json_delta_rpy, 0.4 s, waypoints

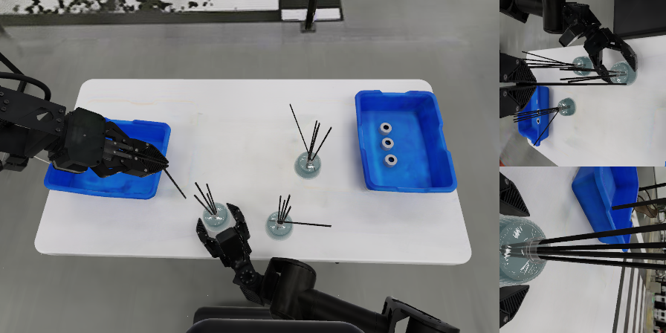R 364 131 22, 78 46 -41, 51 -86 0, 80. L 361 182 368, 10 -60 -80, 99 8 6, 3. Camera 151 -1 856, 39 4 -92, 3 -100 -3

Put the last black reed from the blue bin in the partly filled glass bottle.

{"right": {"grip": 0.58}, "left": {"position": {"x": -8.0, "y": -24.7, "z": -14.1}, "rotation": {"roll": -3.3, "pitch": 3.1, "yaw": 0.1}, "grip": 0.00}}
